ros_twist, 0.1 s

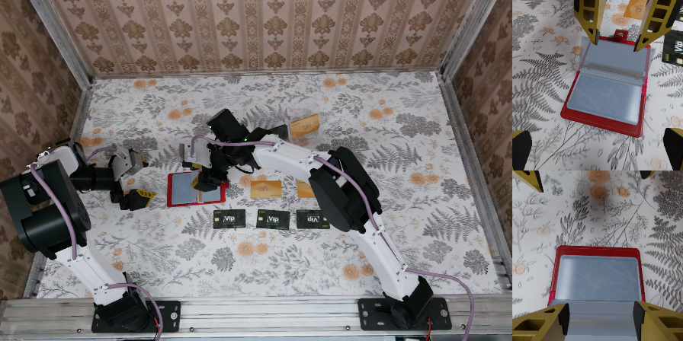R 338 184 70, -4 76 -65, 99 9 4, 45. L 320 306 84, 28 -78 -56, -94 -34 1, 93. Camera -162 -1 947, 50 3 -86, 0 -100 -3

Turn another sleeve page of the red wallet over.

right_twist: {linear: {x: -0.005, y: 0.067, z: -0.014}, angular: {x: -0.07, y: -0.03, z: 0.00}}
right_gripper: {position: 0.046}
left_twist: {linear: {x: 0.000, y: 0.000, z: 0.000}, angular: {x: 0.00, y: 0.00, z: 0.00}}
left_gripper: {position: 0.094}
